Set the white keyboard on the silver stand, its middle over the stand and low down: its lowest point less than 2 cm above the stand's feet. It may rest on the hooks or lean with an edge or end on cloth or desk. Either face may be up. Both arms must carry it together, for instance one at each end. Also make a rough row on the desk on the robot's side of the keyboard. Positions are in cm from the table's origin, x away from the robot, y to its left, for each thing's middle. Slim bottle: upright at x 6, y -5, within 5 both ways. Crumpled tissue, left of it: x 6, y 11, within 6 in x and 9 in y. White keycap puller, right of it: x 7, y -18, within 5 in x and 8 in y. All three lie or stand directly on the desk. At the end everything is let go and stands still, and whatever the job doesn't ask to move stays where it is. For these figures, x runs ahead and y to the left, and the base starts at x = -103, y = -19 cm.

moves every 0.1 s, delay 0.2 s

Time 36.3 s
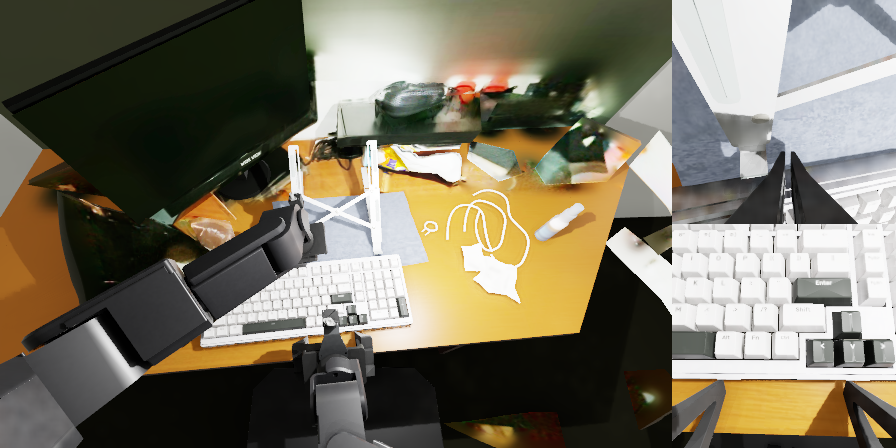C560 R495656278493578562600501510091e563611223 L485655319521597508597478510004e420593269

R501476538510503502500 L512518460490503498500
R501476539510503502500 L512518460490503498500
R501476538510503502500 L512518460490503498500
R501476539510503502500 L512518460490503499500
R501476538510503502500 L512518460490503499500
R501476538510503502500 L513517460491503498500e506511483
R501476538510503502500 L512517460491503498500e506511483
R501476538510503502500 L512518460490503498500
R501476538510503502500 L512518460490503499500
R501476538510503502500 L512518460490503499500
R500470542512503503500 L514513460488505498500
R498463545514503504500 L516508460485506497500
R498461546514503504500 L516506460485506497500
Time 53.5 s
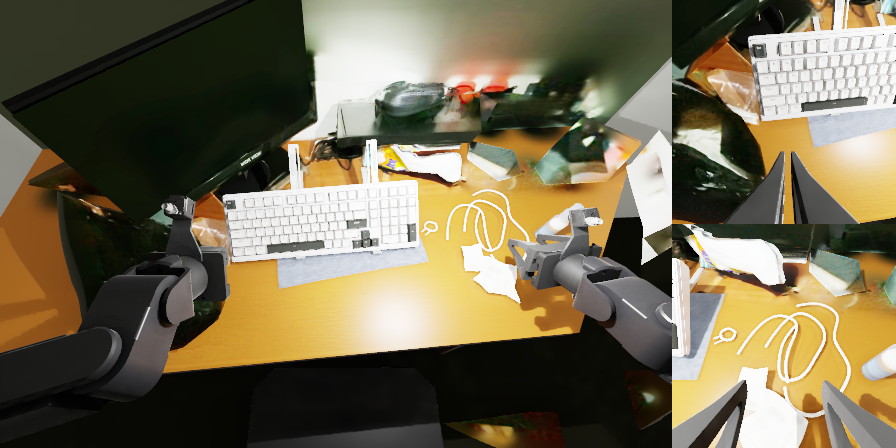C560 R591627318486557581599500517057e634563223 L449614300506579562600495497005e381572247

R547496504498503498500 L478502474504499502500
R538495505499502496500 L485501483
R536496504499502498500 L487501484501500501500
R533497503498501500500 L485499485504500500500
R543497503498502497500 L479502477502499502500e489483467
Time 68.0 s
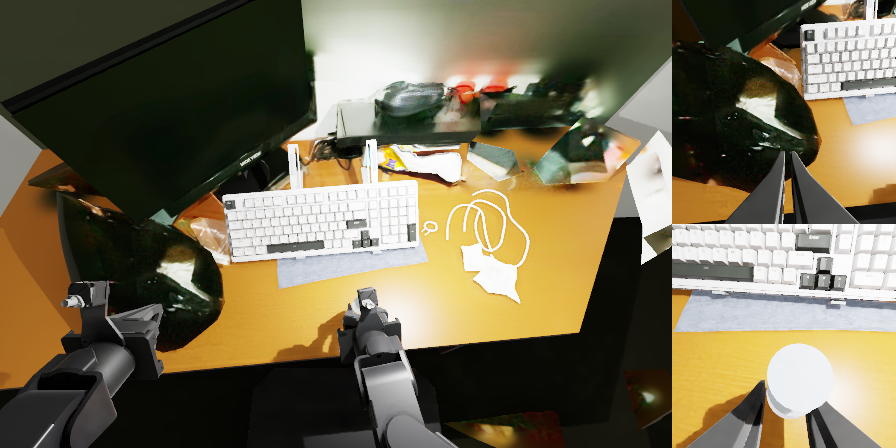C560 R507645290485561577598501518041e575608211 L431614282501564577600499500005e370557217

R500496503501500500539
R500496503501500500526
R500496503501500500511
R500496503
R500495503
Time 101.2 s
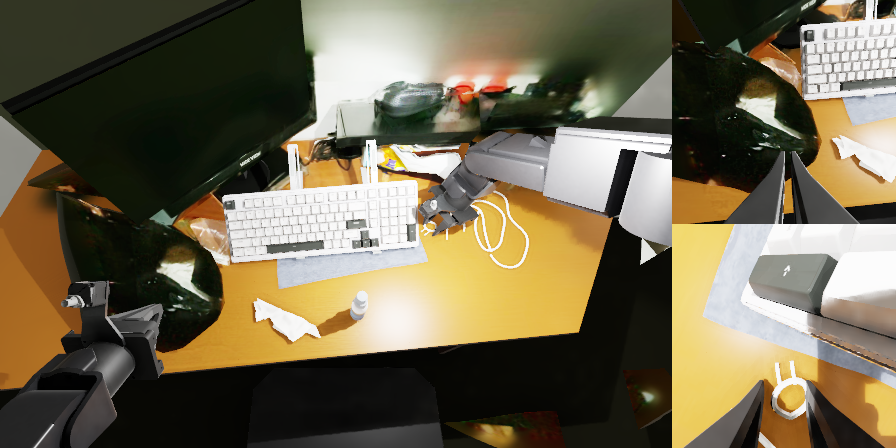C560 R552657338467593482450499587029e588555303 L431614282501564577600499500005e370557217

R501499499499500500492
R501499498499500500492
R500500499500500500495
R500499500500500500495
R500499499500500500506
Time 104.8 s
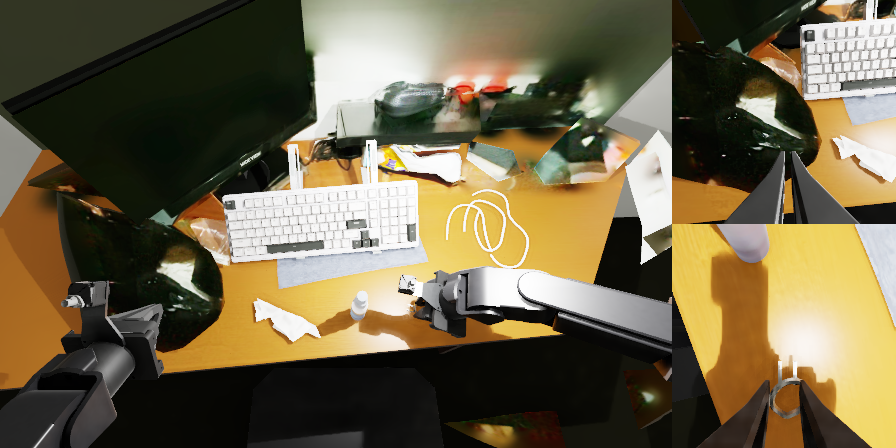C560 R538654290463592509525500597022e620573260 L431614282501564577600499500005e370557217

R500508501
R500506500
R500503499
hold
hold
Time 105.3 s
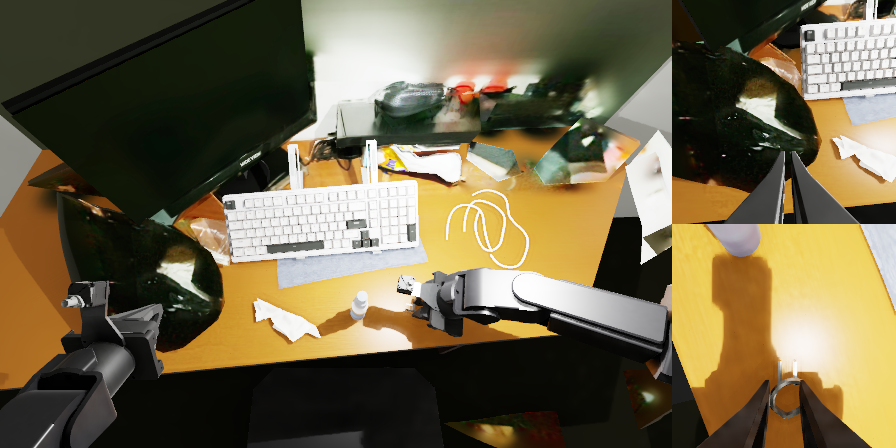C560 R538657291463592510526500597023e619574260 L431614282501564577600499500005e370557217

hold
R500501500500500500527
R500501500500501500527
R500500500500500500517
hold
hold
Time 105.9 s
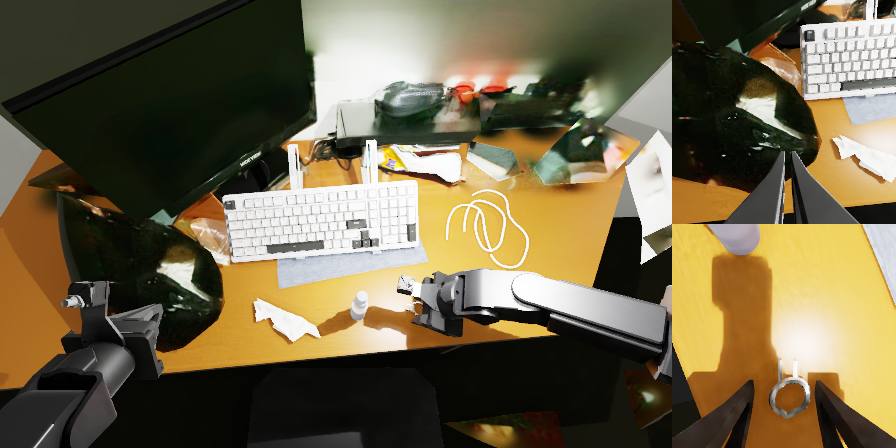C560 R538657290463592510526500597048e619574260 L431614282501564577600499500005e370557217

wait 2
R501492501
R501485501
R504472498
R507462496
R519459489
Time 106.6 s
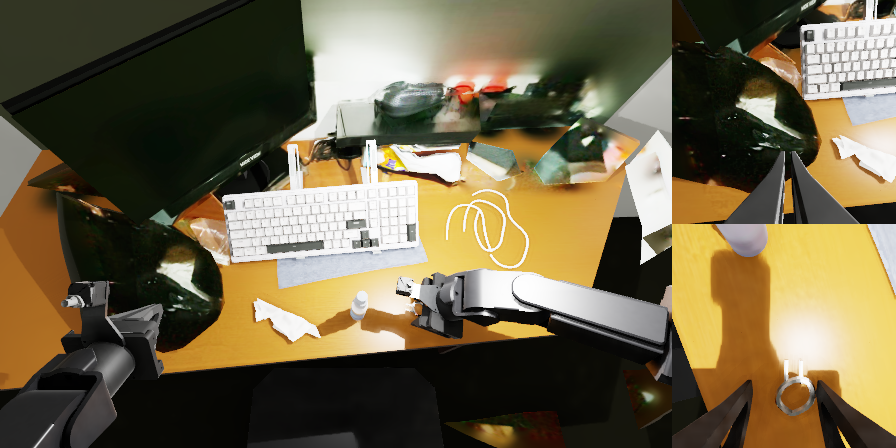C560 R537654288463593508525502597049e621572259 L431614282501564577600499500005e370557217

R524459482
R527461474
R527463470
R525462472
R525461473
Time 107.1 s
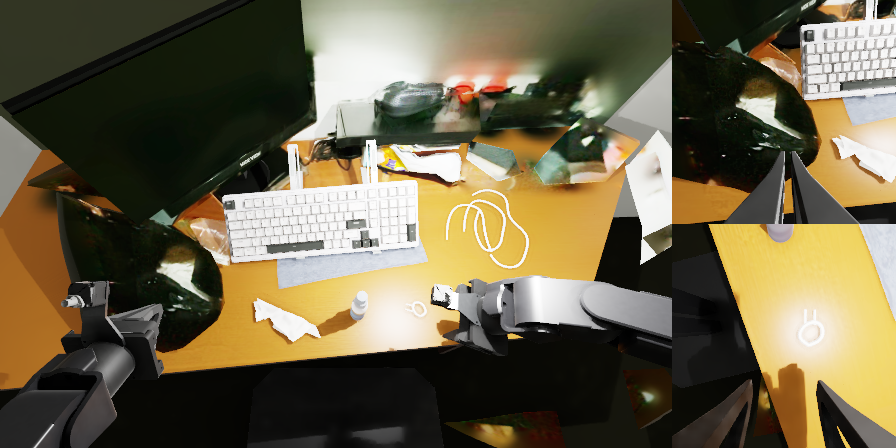C560 R550638278464593509525501597049e632559251 L431614282501564577600499500005e370557217

R514474484
R503486495
R495493502
R494494502
R495494502
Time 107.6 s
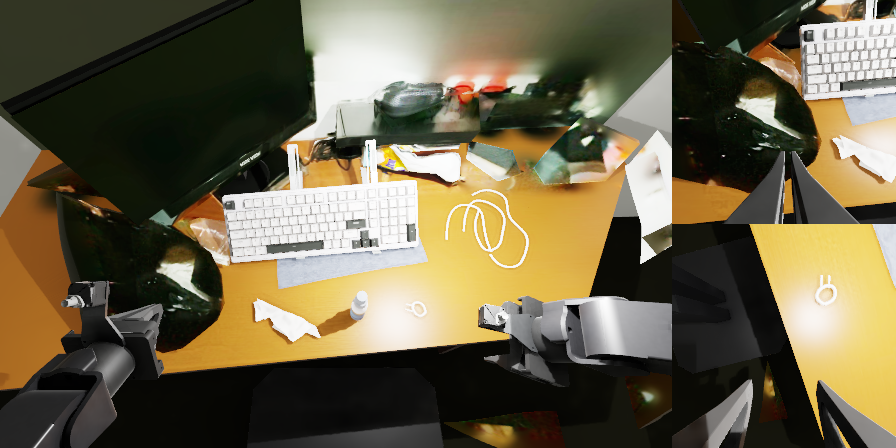C560 R558630271465593509525500597049e639546245 L431614282501564577600499500005e370557217

R495494502
R495494502
R495494502
R495494502
R496496502
R498498501
R499499501
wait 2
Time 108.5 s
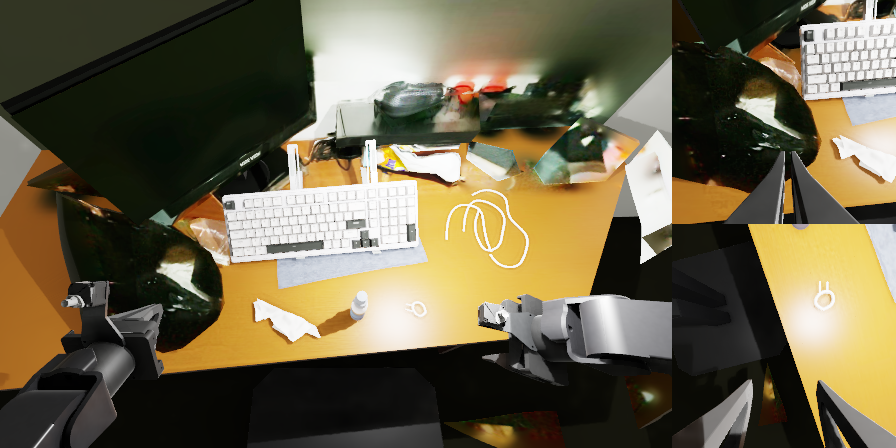C560 R557629271464593509525500597049e639546245 L431614282501564577600499500005e370557217

hold
hold
hold
hold
hold
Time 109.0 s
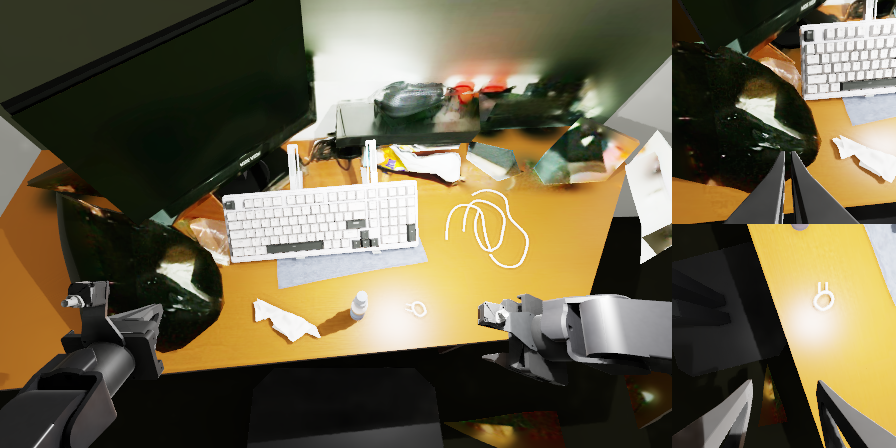C560 R557629271464593509525500597049e639546245 L431614282501564577600499500005e370557217

done
